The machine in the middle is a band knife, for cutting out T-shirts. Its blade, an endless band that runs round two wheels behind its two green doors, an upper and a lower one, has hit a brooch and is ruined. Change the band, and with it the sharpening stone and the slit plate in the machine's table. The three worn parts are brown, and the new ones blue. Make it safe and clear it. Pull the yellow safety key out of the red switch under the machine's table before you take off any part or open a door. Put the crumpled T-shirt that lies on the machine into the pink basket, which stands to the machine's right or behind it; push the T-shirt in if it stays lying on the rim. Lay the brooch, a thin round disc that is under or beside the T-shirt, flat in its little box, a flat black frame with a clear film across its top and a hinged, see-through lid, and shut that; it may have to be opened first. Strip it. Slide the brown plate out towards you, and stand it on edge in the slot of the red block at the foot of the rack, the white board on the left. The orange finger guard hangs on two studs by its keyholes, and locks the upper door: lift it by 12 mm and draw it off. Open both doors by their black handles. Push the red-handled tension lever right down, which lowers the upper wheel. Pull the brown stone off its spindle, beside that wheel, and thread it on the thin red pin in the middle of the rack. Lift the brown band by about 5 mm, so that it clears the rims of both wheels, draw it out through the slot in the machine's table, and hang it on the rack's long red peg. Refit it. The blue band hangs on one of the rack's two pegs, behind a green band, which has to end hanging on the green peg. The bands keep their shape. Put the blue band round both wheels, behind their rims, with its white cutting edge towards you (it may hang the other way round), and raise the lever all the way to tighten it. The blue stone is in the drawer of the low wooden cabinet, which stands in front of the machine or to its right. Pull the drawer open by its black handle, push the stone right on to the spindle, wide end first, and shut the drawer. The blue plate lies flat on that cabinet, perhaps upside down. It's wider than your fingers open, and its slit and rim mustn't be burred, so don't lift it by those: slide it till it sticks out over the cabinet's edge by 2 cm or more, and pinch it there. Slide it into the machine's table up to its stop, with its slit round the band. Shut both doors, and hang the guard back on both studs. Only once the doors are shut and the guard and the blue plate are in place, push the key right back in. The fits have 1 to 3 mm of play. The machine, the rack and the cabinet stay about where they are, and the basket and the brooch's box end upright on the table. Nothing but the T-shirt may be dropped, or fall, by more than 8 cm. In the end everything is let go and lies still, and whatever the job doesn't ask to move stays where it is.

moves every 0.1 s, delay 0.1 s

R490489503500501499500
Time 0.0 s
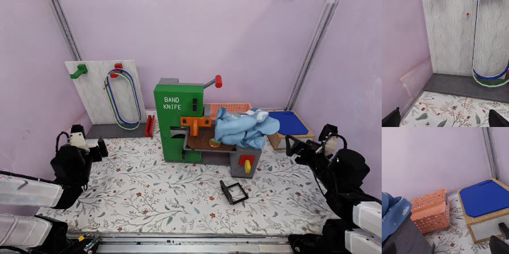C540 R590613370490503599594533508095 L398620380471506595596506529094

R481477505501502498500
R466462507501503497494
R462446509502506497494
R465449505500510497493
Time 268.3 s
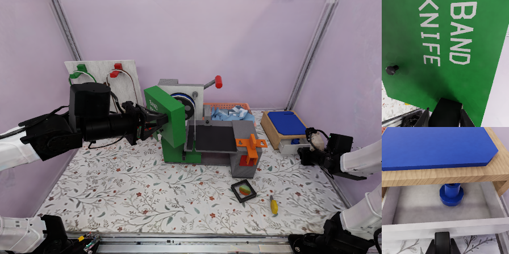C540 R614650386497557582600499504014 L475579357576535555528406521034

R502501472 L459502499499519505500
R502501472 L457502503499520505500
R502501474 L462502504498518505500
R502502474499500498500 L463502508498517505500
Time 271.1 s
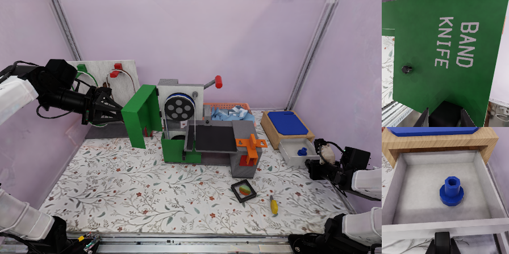C540 R614650370497557582600499504014 L446579363589544511544410504035

hold
R501501500499500499526
R501501500499500499526
R503501500499501500519
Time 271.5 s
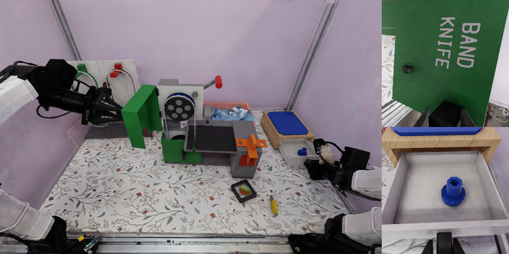C540 R614650370496557582600497507029 L446579363589544511544410506035

R506501499499504502500
R507501499499505502500
R506501499499504502500
R506501499499504502500
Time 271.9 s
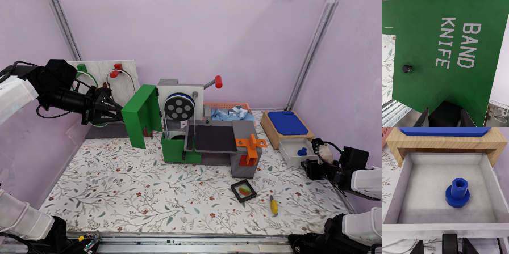C540 R613650370495557582600496509039 L446579363589544511543410506035

R505492497499504502500
R505483495499503502500
R503469496
R503456500
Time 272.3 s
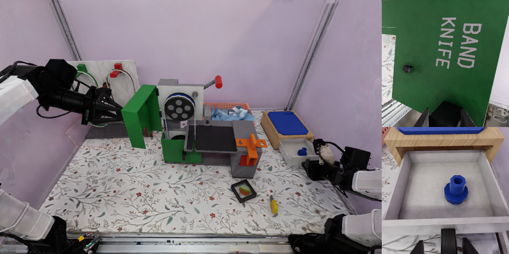C540 R613648369496558582600498507039 L446579363589544511543410507035

R502457511494501501500
R502466518485501503500
R502483524477501503500
R501497525471501503500
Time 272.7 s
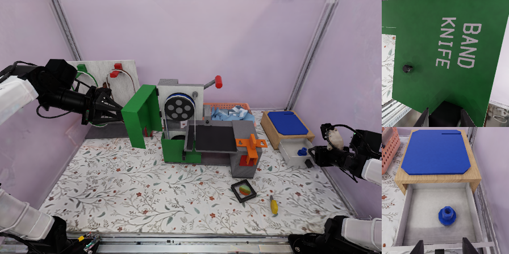C540 R616632375497558582600496506039 L446579363589544511543410507035

R499508521469502501500
R499510517469502500500
R498509507476502499500
R500511503477502497500
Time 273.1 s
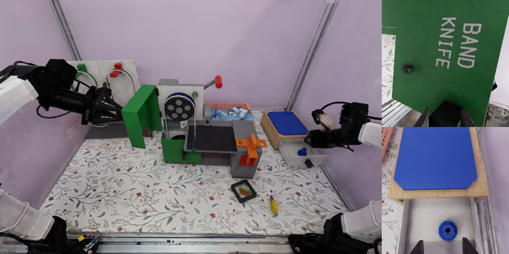C540 R616631385496575565600499508039 L446579363589544511543410507035

R501514500478502496500
R500512503480501496500
R501511498486501496508
R502510490490502497508
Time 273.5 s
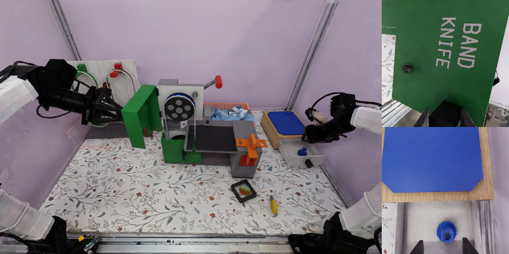C540 R616634388498586551600498508040 L446579363589544511543410507035

R503508486494502497506
R504508487495502497500
R504509487496501498500
R504509486496501498500
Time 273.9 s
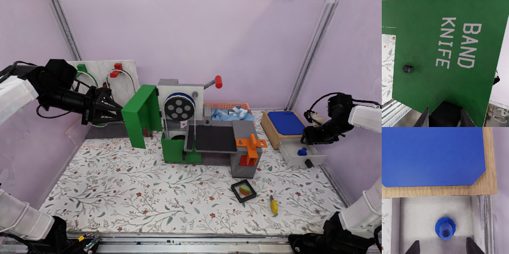C540 R616636386499588547600497507047 L446579363589544511543410507035

R504506488497501498500
R504503491498501497500
R504500493499500497500
R504498495
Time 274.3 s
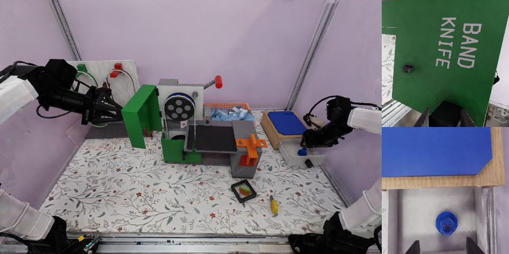C540 R616638384499590545600497507047 L446579363589544511543410507035

R504498495
R504497495
R503497495
R503497496
R502498497
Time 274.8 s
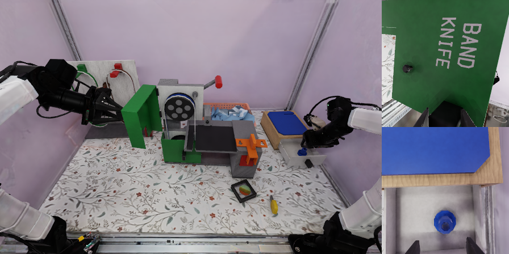C540 R617638384501589545600496506047 L446579363589544511543410507035

R501500498
R500502498
R500502498
R499502498
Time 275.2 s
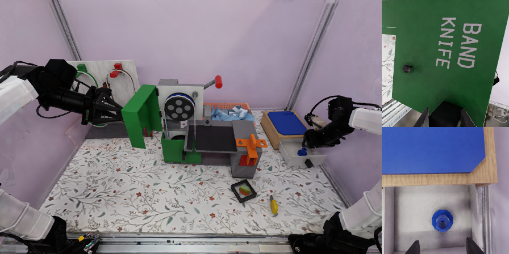C540 R617638384502589545600495506047 L446579363589544511543410507035

R499501499
hold
hold
hold
hold
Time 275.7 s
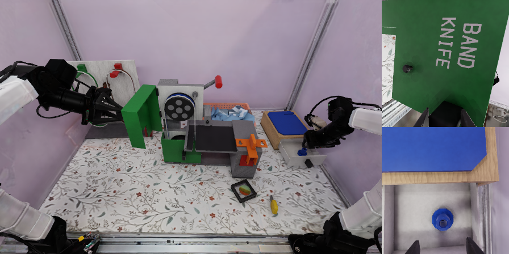C540 R617638383502590544600495507047 L446579363589544511543410507035

hold
R500509503498500501493
R500516506495500502493
R500517506495500502494
R500520508494500502500
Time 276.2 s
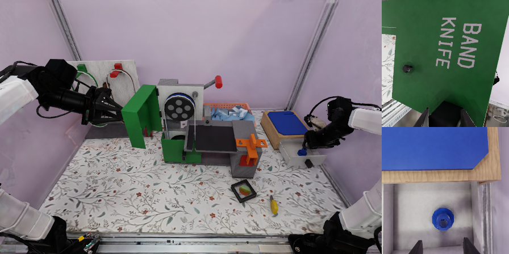C540 R617640383501591542600496507041 L446579363589544511543410507035

R500514510496500501500
R500508511
R501507512499500501500
R502506511499500501500
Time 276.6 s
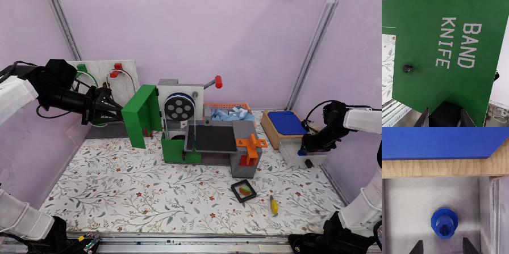C540 R617645383500593537600498507040 L446579363589544511543410507035

R502505512
R501506512499500500500
R500506512499500500500
R501506513499500500500
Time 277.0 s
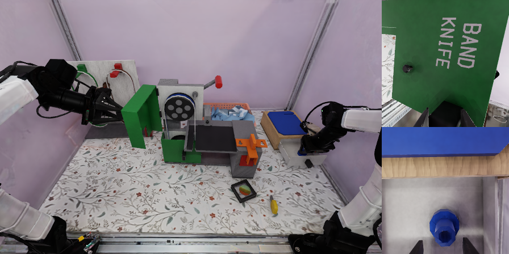C540 R617647383499594534600499507040 L446579363589544511543410507035

R501504511
R501501510
R501499509
R501498509
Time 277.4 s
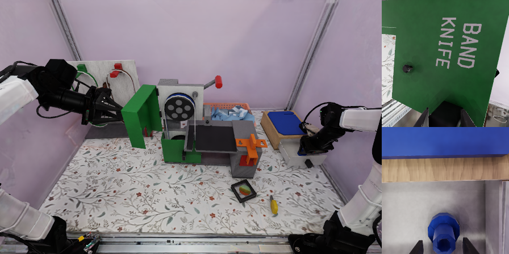C540 R617649384499594533600499507040 L446579363589544511543410507035

R501498509501500500460
R501498509501500500460
R500499508501500500476
R499501504500500500482
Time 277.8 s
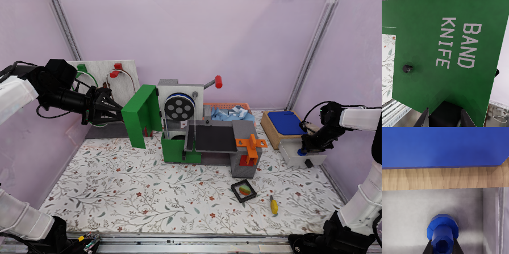C540 R618649385499594534600499507018 L446579363589544511543410507035

R499501502500500500482
R499499502500500500482
R499499502
R498499501
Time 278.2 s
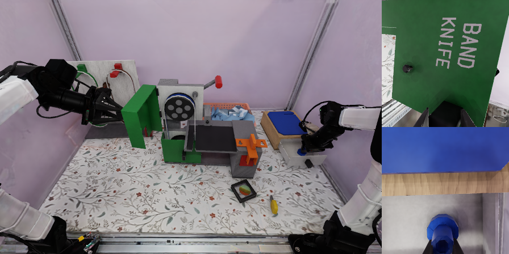C540 R618649386499594534600499507019 L446579363589544511543410507035

hold
hold
hold
hold
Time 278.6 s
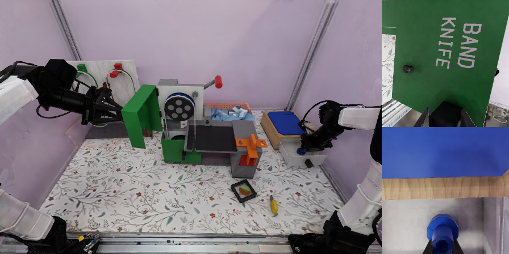C540 R618649386499594534600499507019 L446579363589544511543410507035

hold
R500491499
R500481499
R500464499
R500451500
R503444504506498498490
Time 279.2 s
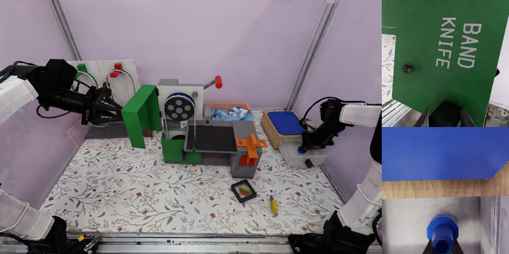C540 R618644387498595532600499507019 L446579363589544511543410507035

R505441507511496496490
R495450514513495492490
R485460520514494488490
R479469523512494486490
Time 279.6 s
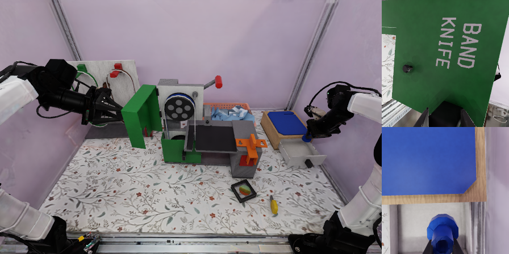C540 R618631390501592540600495508019 L446579363589544511543410507035

R471472524513493484490
R471470523514493483490
R477468520515495484490
R474467516515494484490
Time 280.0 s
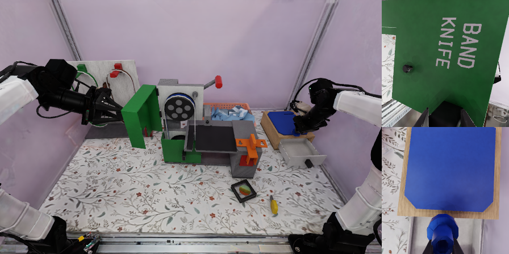C540 R607627395508589546596482519019 L446579363589544511543410507035

R473468513515494483490
R475471511514494484490
R472472508514493484490
R472474505514492484490
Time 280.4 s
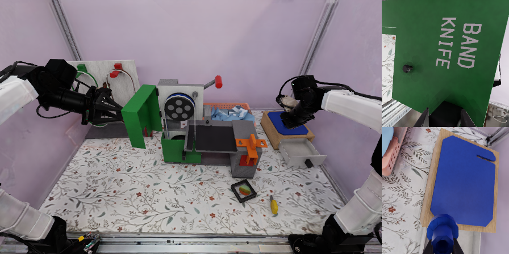C540 R596621399514582555591467525019 L446579363589544511543410507035

R475476503513493484490
R472474502514492484490
R471472501515492484490
R474473500514492485490
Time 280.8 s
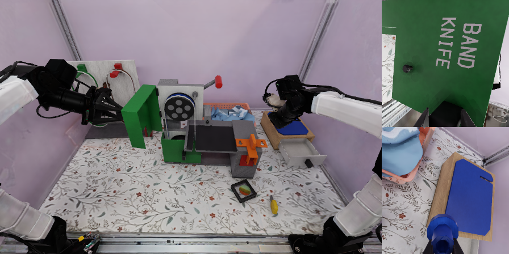C540 R585618399518575563583454531019 L446579363589544511543410507035

R471472498515492485490
R471471497515492485490
R472472496515493485490
R471471493516492486490
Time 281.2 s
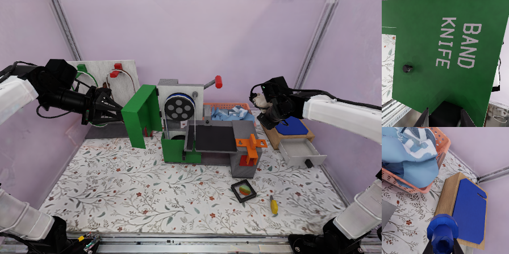C540 R573613398519567572573441535019 L446579363589544511543410507035

R472470492516493486490
R472469491516493486490
R471467489517493487490
R471468487517493487490
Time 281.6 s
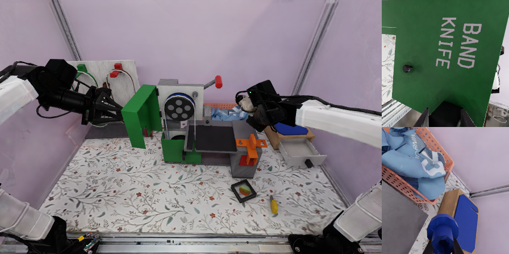C540 R561609395517557580560429537019 L446579363589544511543410507035

R471468485517494488490
R484473490514497491490
R484473489515498492490
R484474486515498491490
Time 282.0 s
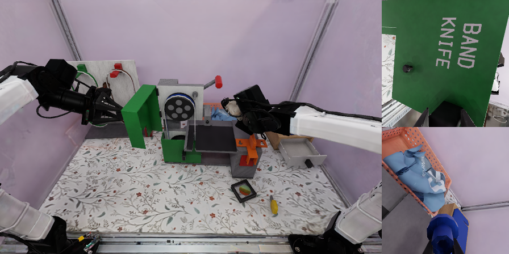C540 R549604390513547588549420535019 L446579363589544511543410507035

R477472481516496490490
R480474483513496493490
R481473483514497493490
R484473482514498493490
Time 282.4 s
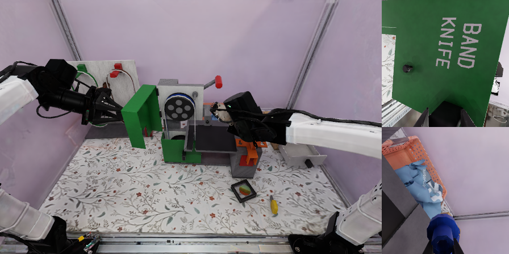C540 R540600385509538592539413531019 L446579363589544511543410507035

R479472478515497492490
R482477480512497493490
R483478480512498493490
R484479480512498493490
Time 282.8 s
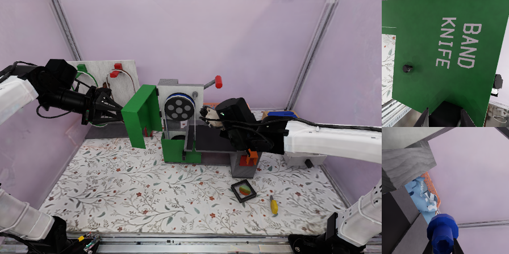C540 R531595379504528596530408526019 L446579363589544511543410507035

R479479476513497492490
R482484479511498493490
R482486480510498492490
R481488481510498491490
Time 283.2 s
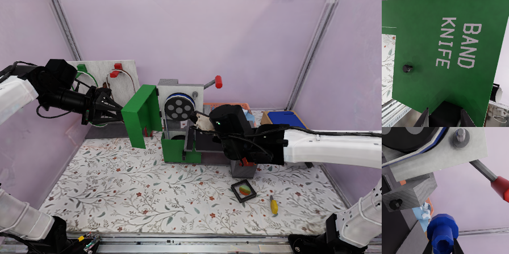C540 R523591372499520598524405520019 L446579363589544511543410507035

R474490478510496490490
R477494481509497491490
R475494486509495491490
R473493490509493490490
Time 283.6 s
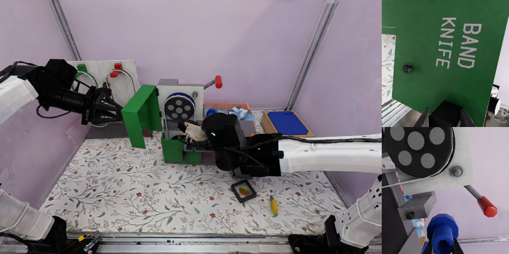C540 R514587365492512599514402513019 L446579363589544511543410507035

R471493492509492490490
R469490501509487490490
R470487510509484491490
R477485513508485494490
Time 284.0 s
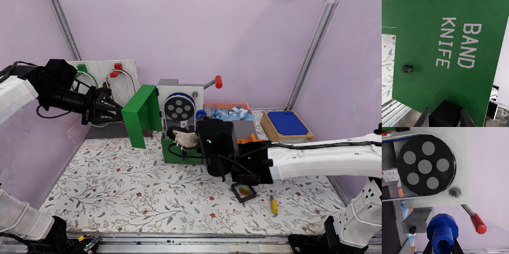C540 R505586363484507598503400507019 L446579363589544511543410507035

R484483518507487497490
R490484520507490499490
R492485521506491500490
R493487516505493501490
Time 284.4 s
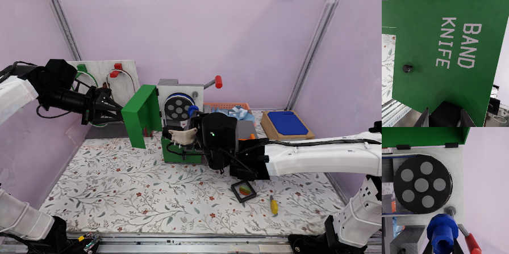C540 R501584366474504596497400504019 L446579363589544511543410507035

R495488514504496502490
R496488512504498503490
R498487513504500503490
R500487515503501504490
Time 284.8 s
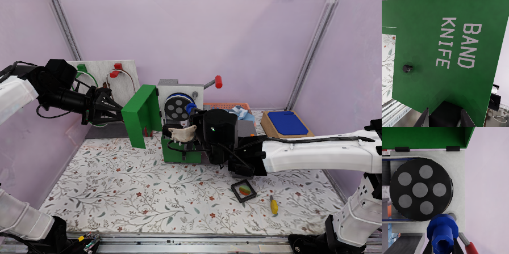C540 R500584370470504595495400502019 L446579363589544511543410507035

R501486515503501504490
R501486515503501504490
R501488512503501504490
R501490509503501503490
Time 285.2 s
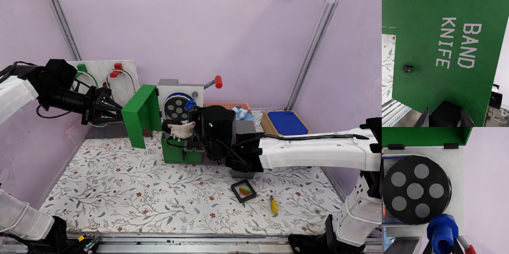C540 R499583373471503596495400502019 L446579363589544511543410507035

R501490507503500503490
R502489506503500503490
R502488506503500504490
R502488506503500504490
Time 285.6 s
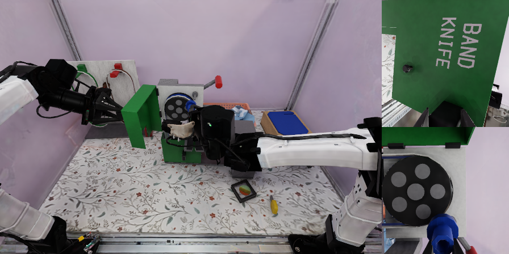C540 R499584374472503596495400502019 L446579363589544511543410507035

R502489505503500503490
R501491503502500503490
R500495501
R499498500
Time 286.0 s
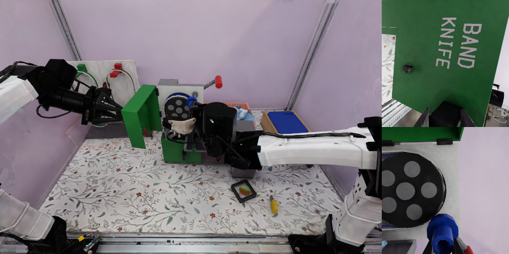C540 R500581375472500596498400500019 L446579363589544511543410507035

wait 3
R502501500
R503501500
R505501500
R506501500
R507501499
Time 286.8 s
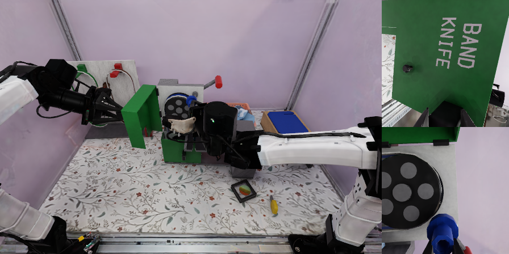C540 R500581375472500596499400499019 L446579363589544511543410507035

R508501499
R508501498
R507501498
R507501497
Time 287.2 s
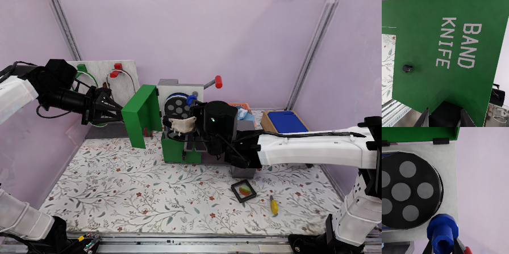C540 R500581376472500596499400499019 L446579363589544511543410507035

R507501497
R507501497
R507501497
R506499497
R503499499
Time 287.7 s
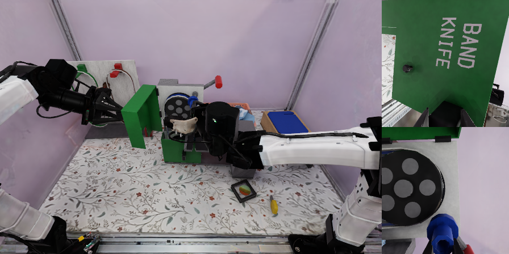C540 R501581375472500596498400499019 L446579363589544511543410507035

hold
R500503500
R499504500
R499504500
R499503500
R499503500
R499503500
R499503500
R499503500
R499504501499501498490
R499505501
R499505501
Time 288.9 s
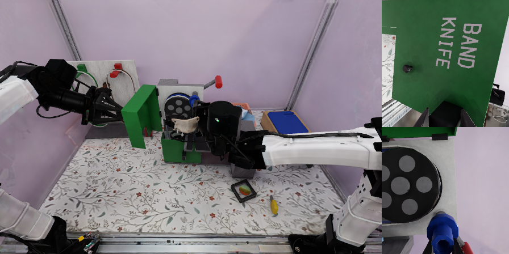C540 R502580375472500596499400499019 L446579363589544511543410507035

R499503502
R499502502
R499502503500500499490
R499502503
R499502504
R499502504
R499502504500499499490
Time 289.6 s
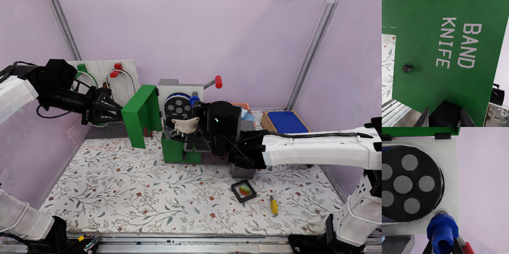C540 R502581375472500596497400500019 L446579363589544511543410507035

R499502504
R498502504
R498502504
R498502503
